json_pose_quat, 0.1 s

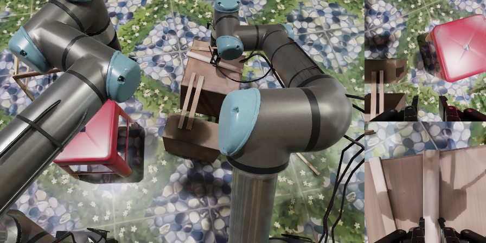R 732 -139 262, 0 0 -100, -94 35 0, 22. L 503 178 523, 0 1 -100, 22 98 1, 34. Camera 124 -25 1156, 36 2 -93, 3 -100 -1
{"right": {"position": [0.732, -0.139, 0.262], "rotation": [0.001, 0.568, -0.823, 0.001], "gripper": 0.022}, "left": {"position": [0.503, 0.178, 0.523], "rotation": [0.000, 0.109, 0.994, 0.004], "gripper": 0.034}}

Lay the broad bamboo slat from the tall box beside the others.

{"right": {"position": [0.731, -0.139, 0.286], "rotation": [0.002, 0.568, -0.823, 0.000], "gripper": 0.000}}
